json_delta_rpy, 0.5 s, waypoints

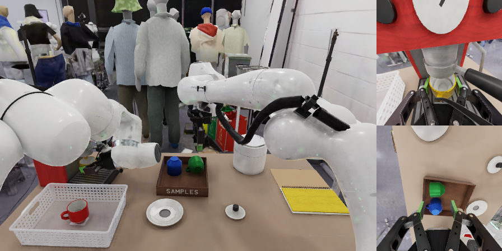R 657 -68 139, -1 0 -100, -99 -14 1, 71. L 599 389 69, 27 90 -34, 96 -29 -1, 67. Camera -240 -25 624, 92 0 -40, 1 -100 1

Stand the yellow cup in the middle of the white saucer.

{"right": {"position": {"x": 0.5, "y": 0.3, "z": 0.1}, "rotation": {"roll": 0.0, "pitch": -0.2, "yaw": 0.0}, "grip": 0.86}, "left": {"position": {"x": -8.2, "y": -53.8, "z": 1.0}, "rotation": {"roll": -0.1, "pitch": 0.1, "yaw": 0.1}, "grip": 0.32}}
